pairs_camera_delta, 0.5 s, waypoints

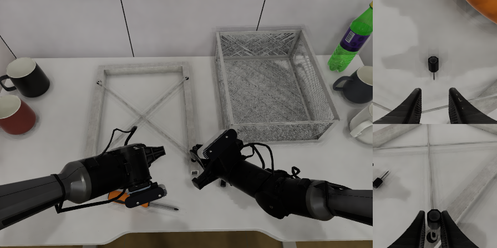R 28 65 620, -61 -26 75, 71 -58 38, 13. L -129 84 632, -18 7 98, -94 28 -19, 25. Camera 643, 0 -54 -84

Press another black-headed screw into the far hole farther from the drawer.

R: position x=+0 y=+2 z=+3 rotation rx=-0.1 ry=+0.2 rz=-0.8 grip=-13 | L: position x=+0 y=+0 z=+0 rotation rx=+0.0 ry=-0.1 rz=-0.1 grip=+1
